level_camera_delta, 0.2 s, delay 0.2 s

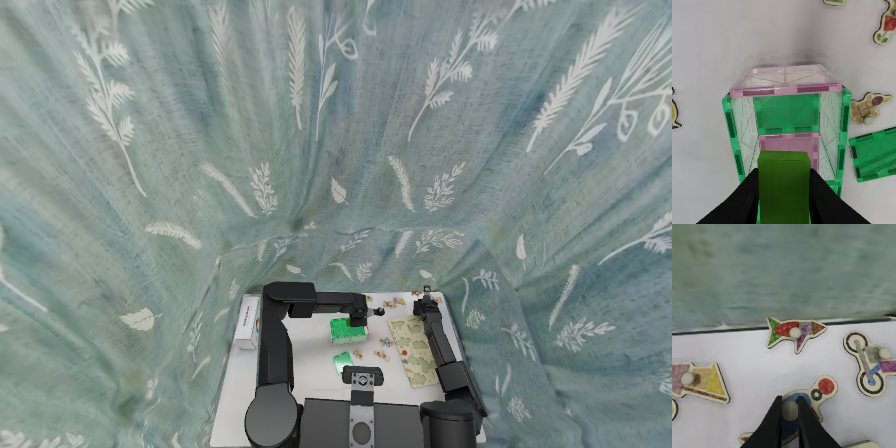R 399 1240 574, 4 71 70, 100 0 -6, 9. L 93 1181 457, 1 100 0, 6 0 -100, 29. Camera 1300, 0 76 65, 100 0 0

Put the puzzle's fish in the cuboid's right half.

R500500500500500500491 L514501500501494490489
